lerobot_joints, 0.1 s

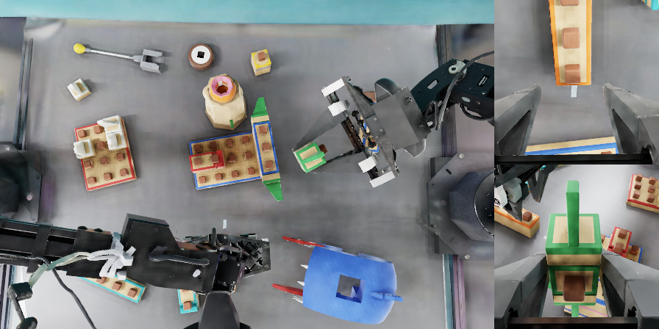R joints -38 -12 47 -98 -56 55, 65 -114 200, -41 81 -42, 86 49 13, 31. L joints -11 23 1 1 53 75, -86 16 73, 1 0 -100, -6 100 0, 47. Camera -13 -23 721, 12 0 -99, 2 -100 0
{"right_j1.pos": -38.4, "right_j2.pos": -12.1, "right_j3.pos": 47.1, "right_j4.pos": -98.1, "right_j5.pos": -56.4, "right_j6.pos": 55.0, "right_grip.pos": 46, "left_j1.pos": -11.2, "left_j2.pos": 22.9, "left_j3.pos": 0.6, "left_j4.pos": 1.3, "left_j5.pos": 52.6, "left_j6.pos": 75.0, "left_grip.pos": 72}

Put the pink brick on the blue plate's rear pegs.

{"right_j1.pos": -38.9, "right_j2.pos": -12.4, "right_j3.pos": 48.0, "right_j4.pos": -97.3, "right_j5.pos": -55.9, "right_j6.pos": 55.4, "right_grip.pos": 0, "left_j1.pos": -11.2, "left_j2.pos": 23.1, "left_j3.pos": 1.0, "left_j4.pos": 0.8, "left_j5.pos": 52.1, "left_j6.pos": 75.1, "left_grip.pos": 73}
